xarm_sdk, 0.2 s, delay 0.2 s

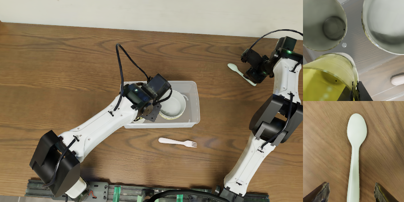R 525 -407 72, 35 15 -92, 76 -62 19, 48. L 297 29 136, 27 -5 -96, -37 -93 -6, 6. Camera 23 6 907, 37 1 -93, 6 -100 2
right.set_servo_cartesian([524.9, -406.6, 72.2, 168.6, -19.5, 54.8])
right.set_gripper_position(440)
left.set_servo_cartesian([296.5, 28.5, 136.5, -176.6, -15.7, -23.0])
left.set_gripper_position(53)

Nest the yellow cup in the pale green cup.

right.set_servo_cartesian([524.7, -406.7, 72.3, 168.6, -19.5, 54.8])
right.set_gripper_position(442)
left.set_servo_cartesian([291.8, 31.9, 103.9, -176.8, -13.1, -22.4])
left.set_gripper_position(2)
